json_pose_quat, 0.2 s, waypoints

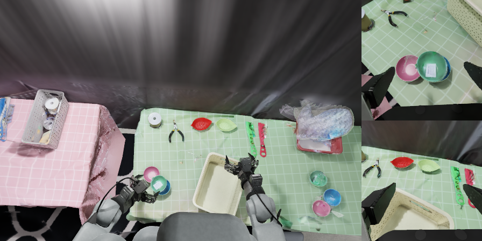R 421 -198 217, 79 14 -59, 18 -98 0, 100. L 286 180 145, 49 -43 -76, -66 -75 -1, 100. Camera 73 36 1485, 37 2 -93, 5 -100 0
{"right": {"position": [0.421, -0.198, 0.217], "rotation": [0.039, -0.889, -0.081, -0.449], "gripper": 0.100}, "left": {"position": [0.286, 0.180, 0.145], "rotation": [0.118, 0.876, -0.334, 0.328], "gripper": 0.100}}

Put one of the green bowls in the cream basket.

{"left": {"position": [0.286, 0.178, 0.140], "rotation": [0.125, 0.872, -0.352, 0.316]}}
